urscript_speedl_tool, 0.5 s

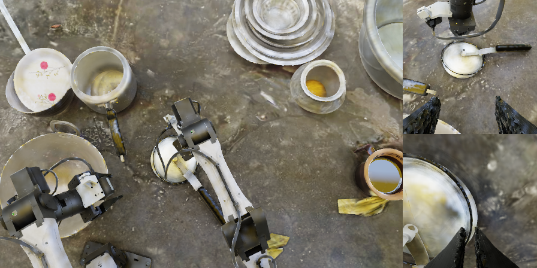R -31 1042 213, -11 99 9, 78 3 62, 12. L -218 878 72, 68 64 37, 48 0 -88, 58. Camera 1095, 0 97 23, 100 0 0

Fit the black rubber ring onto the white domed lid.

speedl(in_tool([-0.083, 0.008, -0.144, 0.00, 0.00, 0.00]), a=5) # right
rq_move(133) # right
speedl(in_tool([0.000, 0.000, 0.000, 0.00, 0.00, 0.00]), a=5) # left
rq_move(97) # left
